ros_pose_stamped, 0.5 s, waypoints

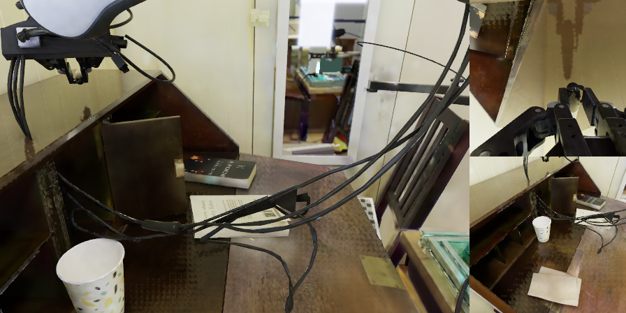R 787 -220 310, 24 -60 -77, 93 37 0, 21. Camera 443 396 428, 7 -91 -41, -100 -8 0
pose: {position: {x: 0.7871, y: -0.2201, z: 0.3096}, orientation: {x: 0.528, y: 0.778, z: -0.192, w: 0.282}}
gripper: {position: 0.0214}

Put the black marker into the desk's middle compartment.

pose: {position: {x: 0.7230, y: -0.2112, z: 0.3406}, orientation: {x: 0.328, y: 0.917, z: -0.143, w: 0.175}}
gripper: {position: 0.0004}
